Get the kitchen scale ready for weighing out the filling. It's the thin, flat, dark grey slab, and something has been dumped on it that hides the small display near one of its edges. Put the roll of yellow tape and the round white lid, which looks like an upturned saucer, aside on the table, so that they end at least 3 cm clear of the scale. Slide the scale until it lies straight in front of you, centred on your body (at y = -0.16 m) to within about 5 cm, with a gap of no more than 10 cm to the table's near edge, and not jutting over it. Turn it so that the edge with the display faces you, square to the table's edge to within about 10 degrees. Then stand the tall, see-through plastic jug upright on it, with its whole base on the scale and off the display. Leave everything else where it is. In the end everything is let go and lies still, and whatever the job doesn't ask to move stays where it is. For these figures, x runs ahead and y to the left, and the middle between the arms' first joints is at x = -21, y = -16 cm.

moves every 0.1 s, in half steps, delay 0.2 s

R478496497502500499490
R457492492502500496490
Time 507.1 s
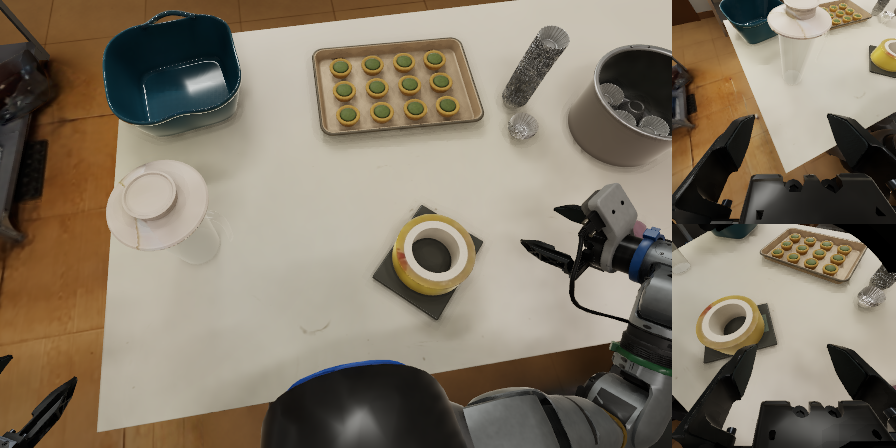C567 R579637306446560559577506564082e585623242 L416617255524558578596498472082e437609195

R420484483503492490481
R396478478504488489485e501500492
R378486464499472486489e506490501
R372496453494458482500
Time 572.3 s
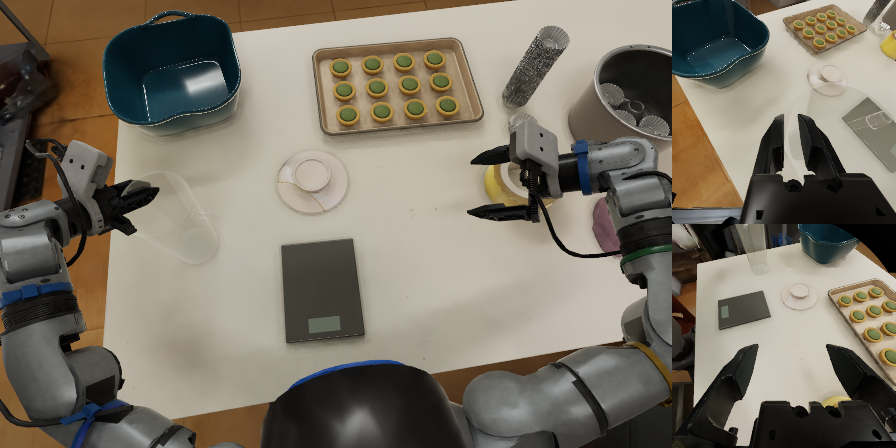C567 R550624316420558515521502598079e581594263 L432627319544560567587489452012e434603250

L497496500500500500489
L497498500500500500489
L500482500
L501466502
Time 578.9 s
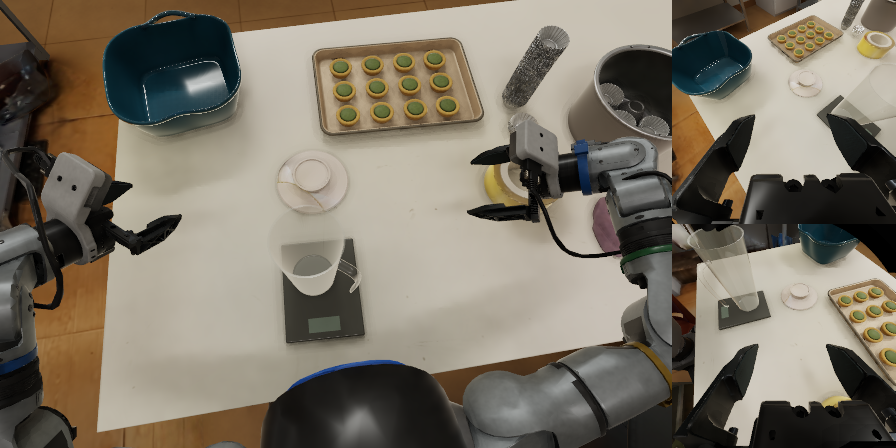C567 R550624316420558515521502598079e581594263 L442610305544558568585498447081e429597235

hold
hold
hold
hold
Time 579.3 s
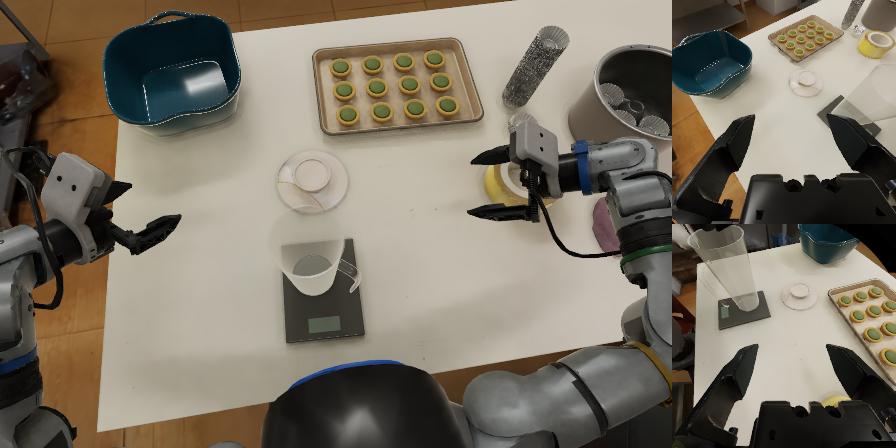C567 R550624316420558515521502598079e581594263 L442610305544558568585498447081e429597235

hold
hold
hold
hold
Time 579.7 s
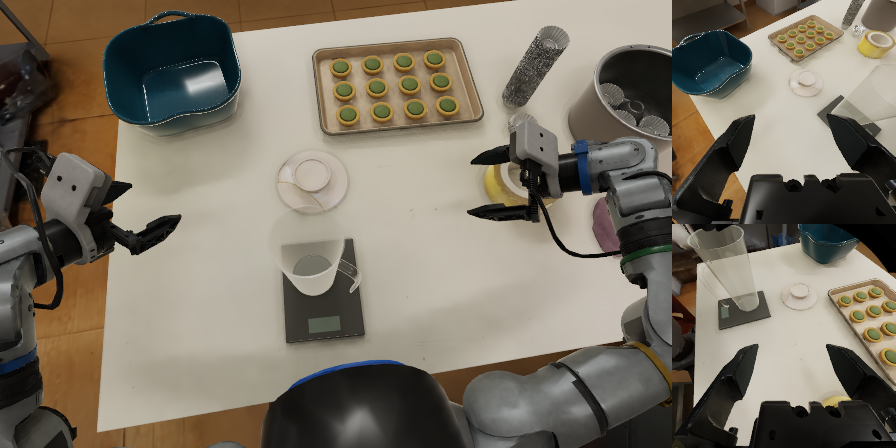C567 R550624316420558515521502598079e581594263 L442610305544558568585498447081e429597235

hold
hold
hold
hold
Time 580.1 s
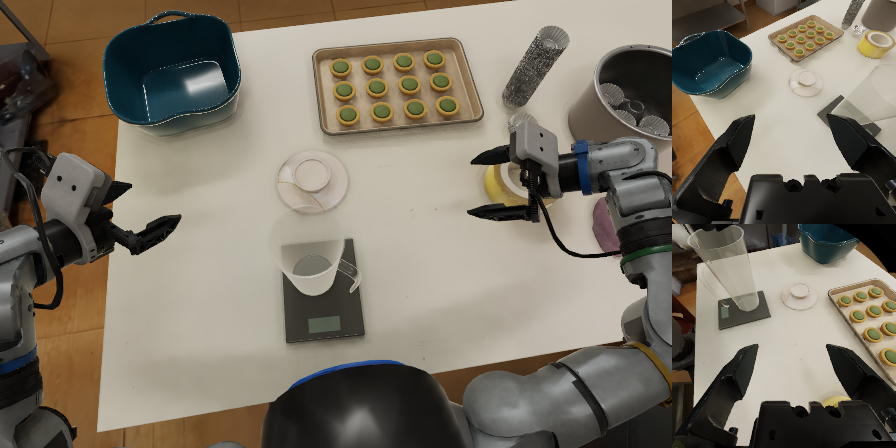C567 R550624316420558515521502598079e581594263 L442610305544558568585498447081e429597235

done
